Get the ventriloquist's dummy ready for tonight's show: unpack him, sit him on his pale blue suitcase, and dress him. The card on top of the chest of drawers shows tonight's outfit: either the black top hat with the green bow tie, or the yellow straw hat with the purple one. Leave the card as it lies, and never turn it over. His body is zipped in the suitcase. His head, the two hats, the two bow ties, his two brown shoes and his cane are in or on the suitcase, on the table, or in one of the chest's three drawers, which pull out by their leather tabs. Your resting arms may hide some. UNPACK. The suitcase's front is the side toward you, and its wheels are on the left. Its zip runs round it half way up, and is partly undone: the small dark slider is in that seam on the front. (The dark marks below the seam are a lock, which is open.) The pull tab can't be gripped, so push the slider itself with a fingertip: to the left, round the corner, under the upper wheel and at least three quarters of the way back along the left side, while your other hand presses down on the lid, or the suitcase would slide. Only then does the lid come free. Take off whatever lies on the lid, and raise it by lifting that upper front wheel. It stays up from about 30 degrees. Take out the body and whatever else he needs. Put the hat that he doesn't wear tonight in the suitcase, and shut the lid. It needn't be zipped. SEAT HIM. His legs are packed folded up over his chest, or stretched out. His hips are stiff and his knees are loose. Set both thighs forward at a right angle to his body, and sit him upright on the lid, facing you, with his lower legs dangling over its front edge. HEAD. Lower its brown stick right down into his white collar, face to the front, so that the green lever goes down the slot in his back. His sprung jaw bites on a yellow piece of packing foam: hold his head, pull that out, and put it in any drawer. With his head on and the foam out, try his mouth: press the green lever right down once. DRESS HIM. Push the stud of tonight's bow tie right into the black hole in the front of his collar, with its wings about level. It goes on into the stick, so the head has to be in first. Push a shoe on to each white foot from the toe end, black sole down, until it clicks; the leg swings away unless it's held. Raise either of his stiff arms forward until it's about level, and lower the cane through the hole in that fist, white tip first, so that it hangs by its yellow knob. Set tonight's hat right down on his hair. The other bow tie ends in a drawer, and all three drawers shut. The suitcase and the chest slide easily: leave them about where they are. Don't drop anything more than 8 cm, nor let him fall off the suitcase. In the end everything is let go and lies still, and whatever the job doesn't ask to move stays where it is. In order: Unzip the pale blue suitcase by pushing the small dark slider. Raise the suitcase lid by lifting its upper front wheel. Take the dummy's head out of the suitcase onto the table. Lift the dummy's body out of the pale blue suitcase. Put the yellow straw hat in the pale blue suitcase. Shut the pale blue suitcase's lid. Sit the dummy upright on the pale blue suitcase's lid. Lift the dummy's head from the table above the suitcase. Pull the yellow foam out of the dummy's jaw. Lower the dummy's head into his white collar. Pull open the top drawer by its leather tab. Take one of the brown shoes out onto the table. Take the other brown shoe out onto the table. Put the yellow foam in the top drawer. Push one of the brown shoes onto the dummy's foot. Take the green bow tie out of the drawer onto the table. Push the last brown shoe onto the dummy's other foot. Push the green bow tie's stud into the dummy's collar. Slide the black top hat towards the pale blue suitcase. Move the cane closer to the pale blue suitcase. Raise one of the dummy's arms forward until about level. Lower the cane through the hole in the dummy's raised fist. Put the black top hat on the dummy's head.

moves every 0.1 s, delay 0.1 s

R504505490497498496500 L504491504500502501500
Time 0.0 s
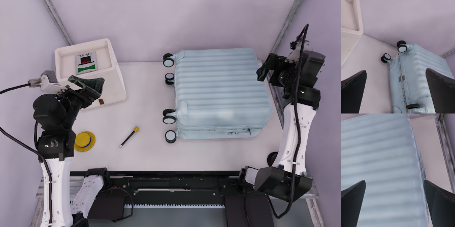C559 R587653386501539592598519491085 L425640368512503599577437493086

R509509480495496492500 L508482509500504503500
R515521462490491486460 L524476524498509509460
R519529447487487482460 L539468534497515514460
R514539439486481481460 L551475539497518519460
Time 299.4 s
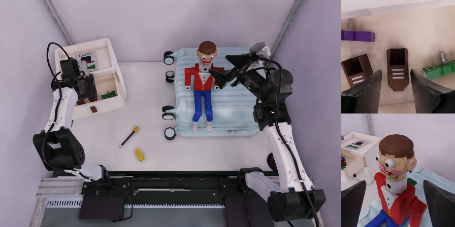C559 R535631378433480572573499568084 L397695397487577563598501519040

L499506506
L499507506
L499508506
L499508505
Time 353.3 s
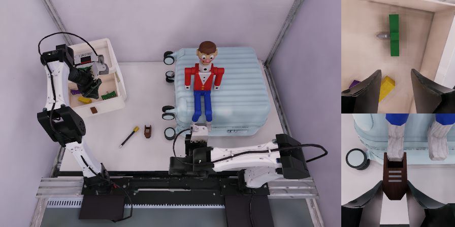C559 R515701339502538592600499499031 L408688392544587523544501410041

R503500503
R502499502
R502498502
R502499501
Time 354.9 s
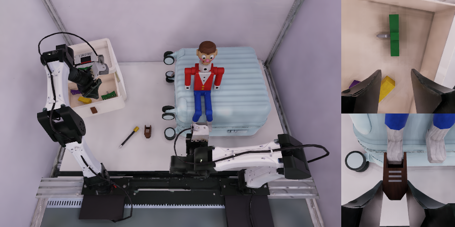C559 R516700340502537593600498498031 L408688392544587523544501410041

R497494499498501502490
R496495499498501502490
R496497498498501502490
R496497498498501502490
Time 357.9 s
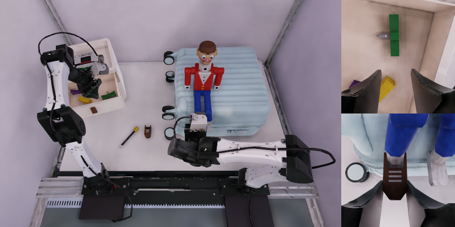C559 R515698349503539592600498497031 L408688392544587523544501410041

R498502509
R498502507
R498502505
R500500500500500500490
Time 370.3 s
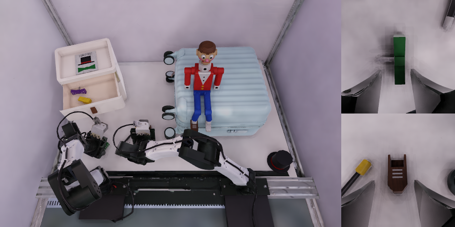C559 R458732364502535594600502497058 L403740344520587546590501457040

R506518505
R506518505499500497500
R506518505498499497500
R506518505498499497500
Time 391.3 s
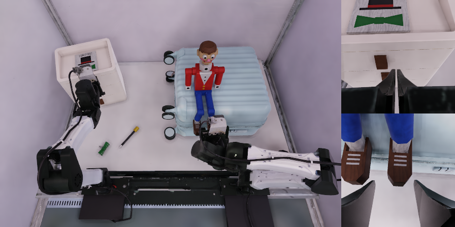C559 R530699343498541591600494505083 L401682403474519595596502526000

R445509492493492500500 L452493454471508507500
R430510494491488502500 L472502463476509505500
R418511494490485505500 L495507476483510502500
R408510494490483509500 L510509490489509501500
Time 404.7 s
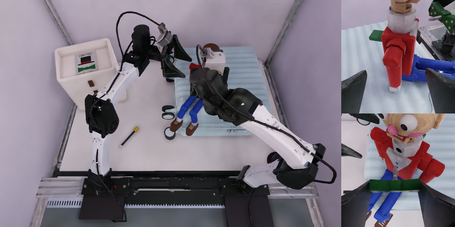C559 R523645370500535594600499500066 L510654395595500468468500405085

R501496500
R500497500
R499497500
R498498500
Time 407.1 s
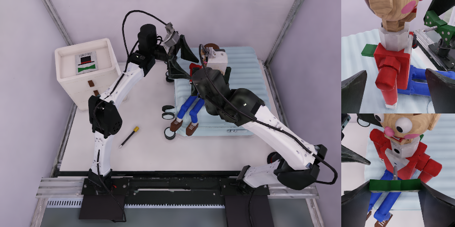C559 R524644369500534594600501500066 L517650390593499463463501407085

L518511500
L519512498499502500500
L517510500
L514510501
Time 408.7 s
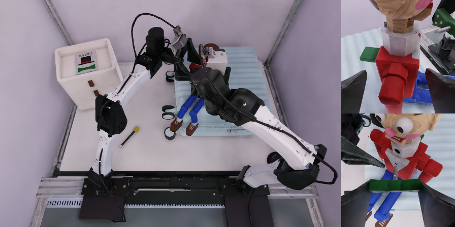C559 R523644369500534594600501500066 L523654390592499461461500408085

L498497499
L498498499
L498498499
L498498499
L498498499
L498498499
L499498499
L499498499
L499498499
L499498499
L499498499
L499498499
L499498499500500500460
L500498499500500500460
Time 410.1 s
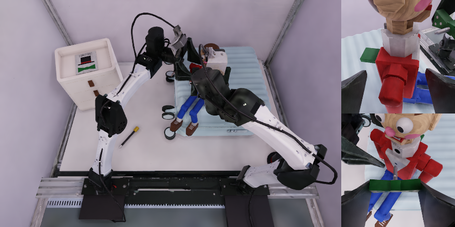C559 R523644369500534594600501500066 L523654390592499461461501408073

L500499499500500500460
L500499500500499500460
L500499501500499500460
L500499501500499500460
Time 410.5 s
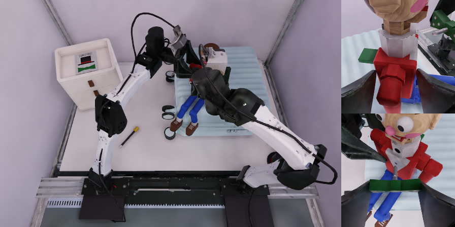C559 R523644369500534594600501500066 L522654390592499461461500408057

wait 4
L500499500500498500490
L499499500500496500490
L498499500500492500490
L497499501500489500490
L497500501501487500490
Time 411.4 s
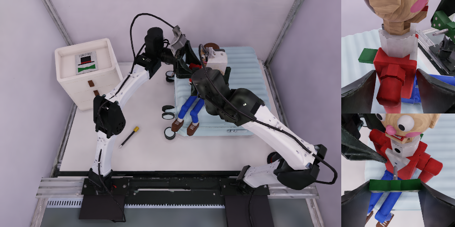C559 R523644369500534594600501500066 L522654389594500467467499406057

L497500501501487499490
L498500502502486499490
L498500503502486498490
L499500504502486498490
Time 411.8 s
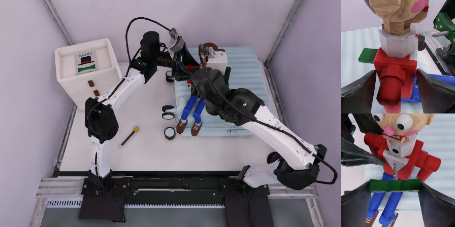C559 R523644369500534594600501500066 L520654389597501478478498403057

L499500505502486498490
L500499506502486498490
L499500507502485498490
L499499507502485498490
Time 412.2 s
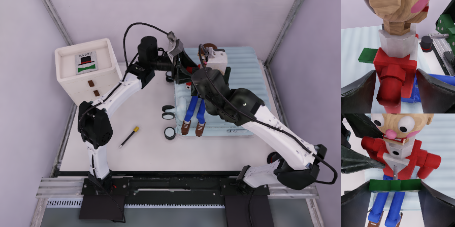C559 R523644369500534594600501500066 L520654387600501491491498400057

L499499508502484498490
L499499509502484498490
L499500510502484498490
L498500511502483497490
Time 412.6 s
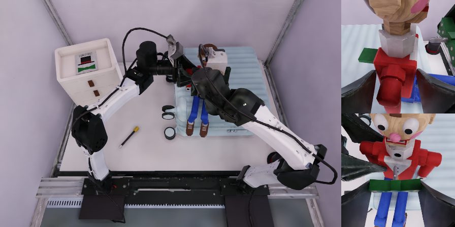C559 R523644369500534594600501500066 L519654386600502503503498400057

L498499511502483497490
L498499513502486497490
L499499514502490497490
L500499514502493497490
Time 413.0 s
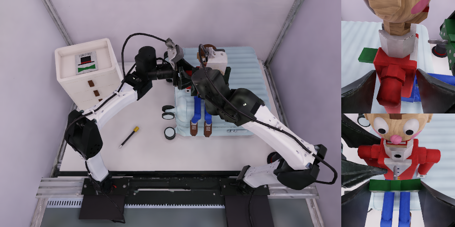C559 R523644369500534594600501500066 L519654385599502512512499401057

L500499513502494497490
L500499512502495497490
L500499512503495497490
L501499511503496498490
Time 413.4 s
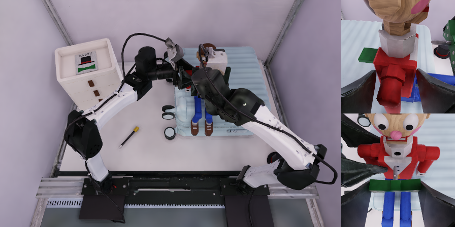C559 R523644369500534594600501500066 L519654386599502515515498401057

L501499509503497498490
L501499507503498499490
L501499504
L501499503
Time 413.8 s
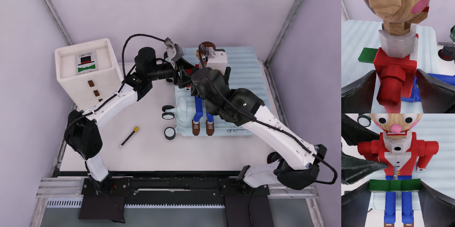C559 R523644369500534594600501500066 L519654388598501519519499402057

L502499501
L502499501
L502499501
hold
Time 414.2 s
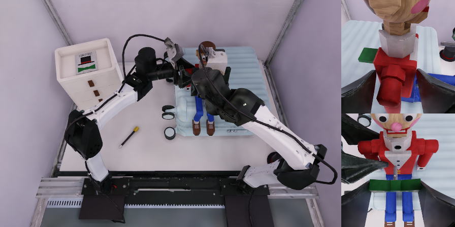C559 R523644369500534594600501500066 L519654389598500519519499402057

hold
hold
L500499498
L500498498
L500499498
L500498498
hold
L500499499
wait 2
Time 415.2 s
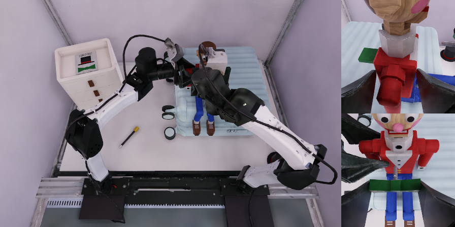C559 R523644369500534594600501500066 L519654389598500519519500402057

R501500504
R503500509501501499490
R502500508
R502500510
R501501509
R501502510
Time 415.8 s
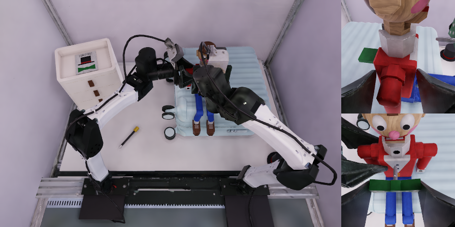C559 R524643372501533594600502498066 L519654389598500518518501402057

R501502510
R501502510500500498490
R501501510
R500501507
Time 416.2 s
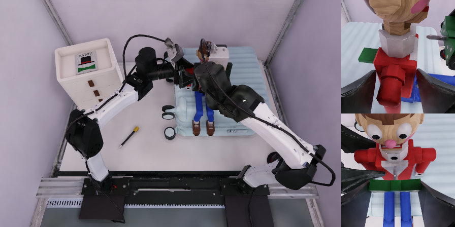C559 R525644374502533594600501498066 L519654389598500518518501402057

R500500504
R499499502
hold
hold
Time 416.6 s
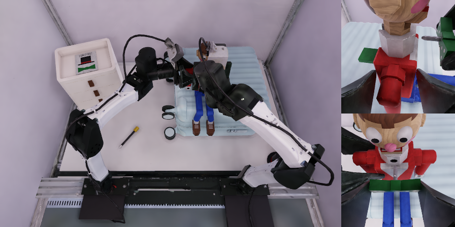C559 R525644375502533594600500498066 L519654389598500518518501402057

hold
hold
hold
hold
hold
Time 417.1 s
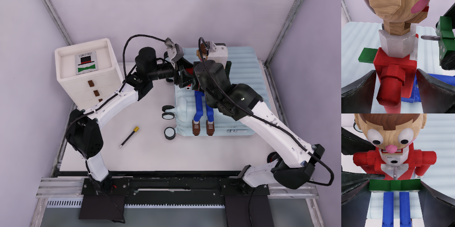C559 R525644376502533594600500498066 L519654389598500518518501402057

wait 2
R500500501
R500501502
R499501503
R499501503
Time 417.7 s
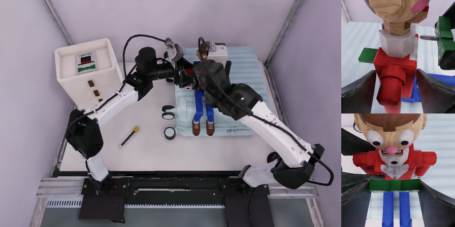C559 R525644376502533594600500498066 L519654389598500518518501402057

R499501504
R499500504
R500500505
R499499505 L500499499
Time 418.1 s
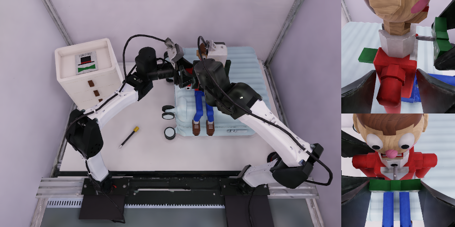C559 R525644377502533594600500498066 L519654389598500518518501402057

R499498506
R499498506
R500498507 L500499498
R500498508 L500499498
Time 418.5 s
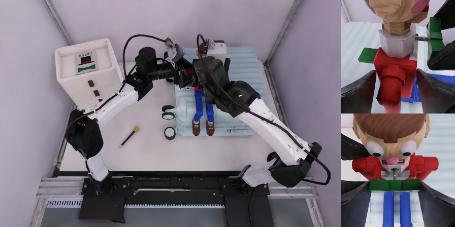C559 R525644379502533594600500498066 L519654389598500518518501402057

R500497508 L500499497
R501497509 L500499496
R501497509 L500499495
R501497509 L499499495
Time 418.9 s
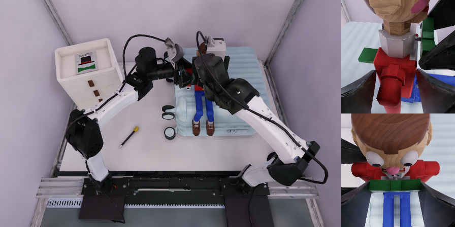C559 R525644382501534594600500499066 L519654389598500518518501402057

R501497509 L499499494
R501497509 L500500493
R501497509 L500500492
R501497507 L500500491
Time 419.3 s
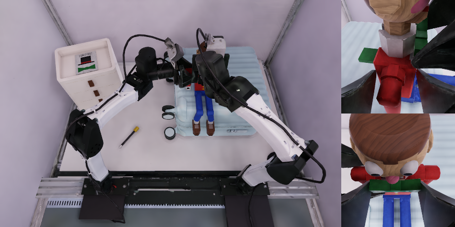C559 R525644384501534594600500499066 L519654389598500519519500402057

R501497506 L500500490
R501497505 L500500490
R501497504 L500500489
R501497504 L500500489
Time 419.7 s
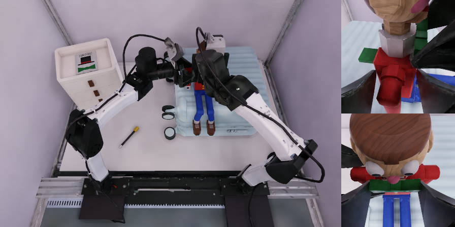C559 R525644384501535594600499500066 L519654390598500521521500402057

R501497503 L500500488
R501497503 L500500490
R502498502 L499500491
R503498502 L500500491500504499490
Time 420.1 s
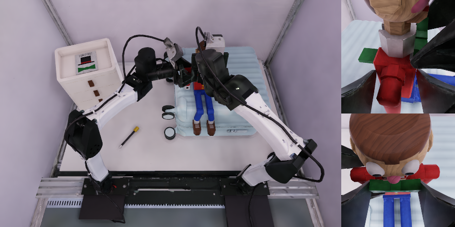C559 R524644385500535594600500501066 L518654390597500523523500403057

R504498502 L501500491500504499490
R504498502502502500490 L502500491500505499490
R504498502502502500490 L502500491500505500490
R505498502502503500490 L502500491500505500490
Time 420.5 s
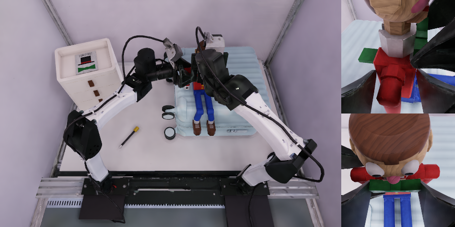C559 R524644385499535594600500501066 L518654390597500523523500403057

R505498500502503500490 L502500493500505500490
R504498498502503500490 L502500495500505500490
R504498496502503500490 L502500497500505500490
R504498494502503500490 L502500499500505500490
R505498494502503500490 L503499498500505500490
R505498494502503500490 L504499497500505500490
R505498494502502500520 L505499497500505500490
R505498494501502500520 L505499497500506500490
R505498494501502500519 L505499497500505500490
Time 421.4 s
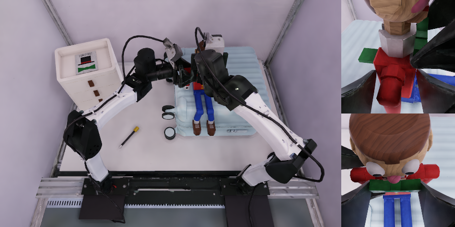C559 R524644385501533594600500499074 L518654390597500523523501403057

R503502492 L504500498499504500490
R500504491498498499500 L504500500498502500490
R499505492497498499500 L503500503
R498507494497498499500 L503500505
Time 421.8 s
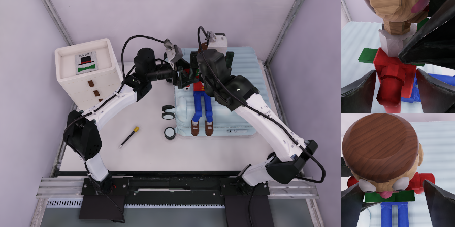C559 R526642385504530595600501496084 L518654388598500518518502402057

R497508496497498498500 L502500506
R496508497497498498500 L501500505
R497506497498498499500 L500499505
R497503498 L500499504
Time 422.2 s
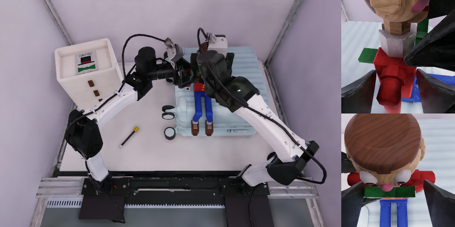C559 R526643384503532595600499497084 L519654388599501517517500401057

R498502500 L500499504
R498500500 L500499504
L500499504
L500499503
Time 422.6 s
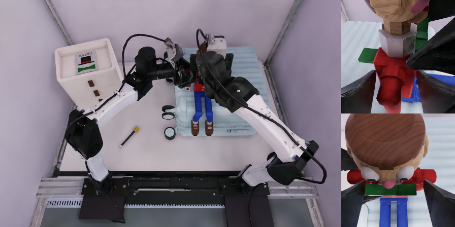C559 R526644384503533594600499498084 L519654388599501517517500401057

L500499503
L500499503
L500499503
L500499502
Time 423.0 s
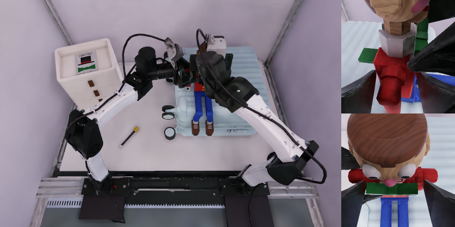C559 R526644384502533594600499498084 L519654388598500517517499402057

L500499502
L500499502
L499499502
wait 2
R500499494
R500499488
R499499475 L500500500
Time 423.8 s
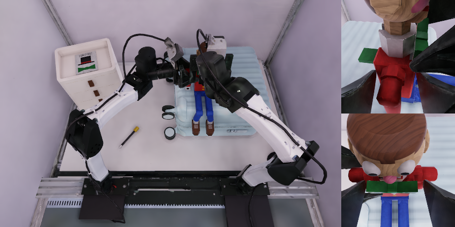C559 R525644383502533594600499498084 L519654389598500518518499402057

R501499465
R505502459499502498500
R509505459498504497500 L500501499
R530518473492506491500 L500501499500501500490
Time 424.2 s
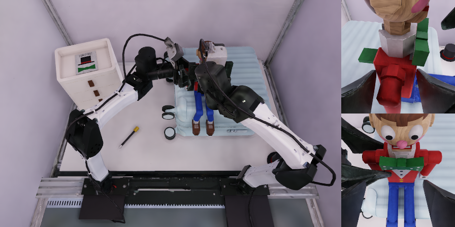C559 R523642371496531595600503503084 L519654389598500519519499402057

R548530487486507486500 L500501498
R564541495481506482500 L500502498
R568546495477504481500 L500502498
R564548488474499482500 L500502498499502500529
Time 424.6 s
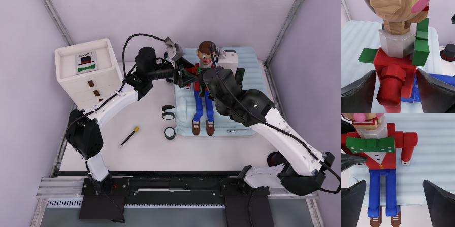C559 R539649368508542590600494494084 L519654389598500519519499402057

R560547484472496484500 L500502498499502500529
R557548480471493487500 L501502497500502500528
R555549477470492489500 L500512496495502504500
R552549474471491493500 L486518494492502506500
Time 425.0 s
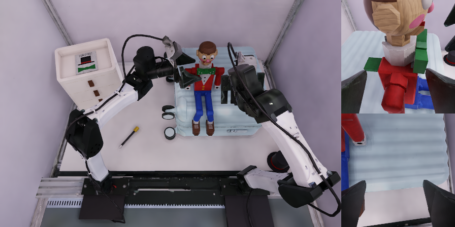C559 R560661364517561577598483492084 L519649389598494519519505402085

R549548473473490496500 L473519492492501506500
R546548473476491499500 L461518489492501506500
R544548474478491502500 L454519486492501506500
R541547475482491504500 L455525486491500507500
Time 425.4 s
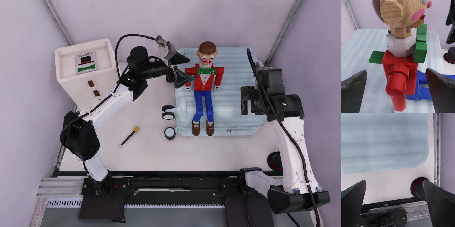C559 R579675356519577561598481493084 L510647389598494520521506402085

R540547475486492506500 L457534488489499508500
R537548475491492507500 L457555495484493512500
R535546476496493508500 L456571502480487516500
R533546478501494508500 L454582502478483519500
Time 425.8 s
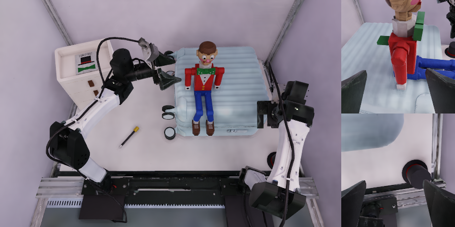C559 R594691345515586548599488490084 L497651388597498526526504404085

R531545479505494507500 L451587502477480521500
R528547479509495506500 L447589497477478522460
R527546479512496505500 L444588493477478523460
R526545478517498502500 L443588486477479523462
